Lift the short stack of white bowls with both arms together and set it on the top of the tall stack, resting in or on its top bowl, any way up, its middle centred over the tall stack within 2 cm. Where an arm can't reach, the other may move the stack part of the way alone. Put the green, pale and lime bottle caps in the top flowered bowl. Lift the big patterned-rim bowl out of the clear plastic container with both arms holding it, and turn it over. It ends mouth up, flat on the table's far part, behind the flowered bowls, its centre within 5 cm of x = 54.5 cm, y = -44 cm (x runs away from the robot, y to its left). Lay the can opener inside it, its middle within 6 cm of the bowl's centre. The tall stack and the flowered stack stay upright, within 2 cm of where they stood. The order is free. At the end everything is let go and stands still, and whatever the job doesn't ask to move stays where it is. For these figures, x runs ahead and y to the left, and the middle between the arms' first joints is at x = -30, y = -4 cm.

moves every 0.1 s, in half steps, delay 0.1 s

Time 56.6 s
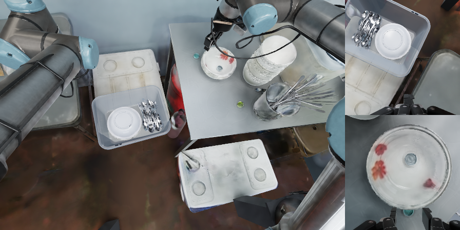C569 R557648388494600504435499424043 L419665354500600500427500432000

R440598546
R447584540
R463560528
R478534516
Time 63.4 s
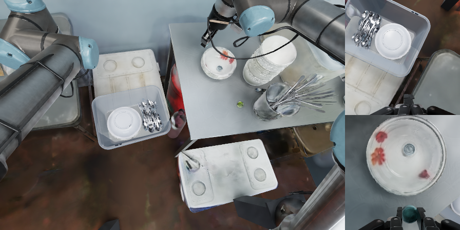C569 R551643388493599510443504418026 L419665354500600500427500432000

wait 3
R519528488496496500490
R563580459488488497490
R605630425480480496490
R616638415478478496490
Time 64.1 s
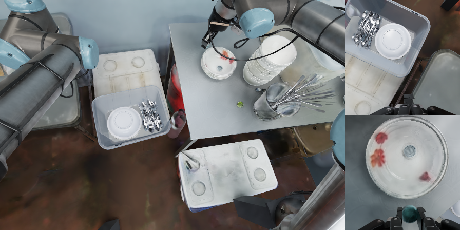C569 R553647386493599509444503417026 L419665354500600500427500432000

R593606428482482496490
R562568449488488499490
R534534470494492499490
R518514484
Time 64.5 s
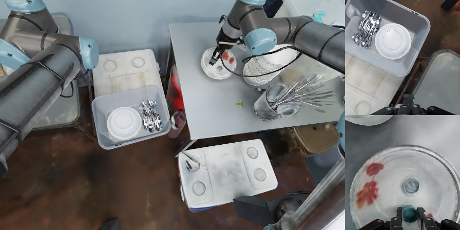C569 R565661378494600500451497413026 L419665354500600500427500432000

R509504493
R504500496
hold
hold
